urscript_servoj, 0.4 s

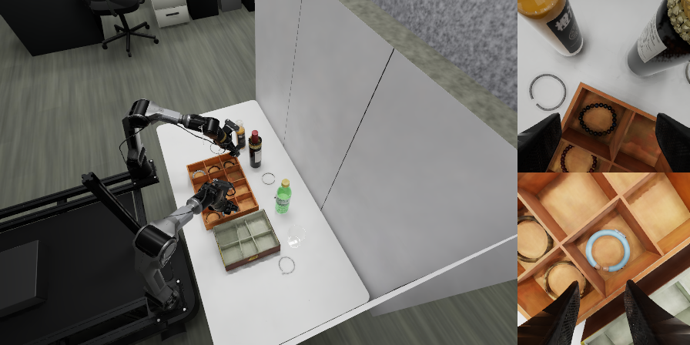R joints 39 103 -70 2 50 -16, 290 -53 104, 14 20 -97, 80 -60 -1, 38. L joints -24 104 -81 20 55 -58, 407 203 142, 32 13 -94, 44 -90 2, 82. Camera 246 -579 1133, 20 52 -83, 93 -36 0
servoj([0.6741, 1.8000, -1.2269, 0.0342, 0.8720, -0.2825]) # right
rq_move(157) # right
servoj([-0.4234, 1.8172, -1.4059, 0.3504, 0.9664, -1.0049]) # left
rq_move(46) # left

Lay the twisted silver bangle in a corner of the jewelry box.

servoj([0.4890, 1.7575, -1.1763, 0.1142, 0.8547, -0.5609]) # right
rq_move(193) # right
servoj([-0.4112, 1.7532, -1.3659, 0.3530, 0.8766, -0.8427]) # left
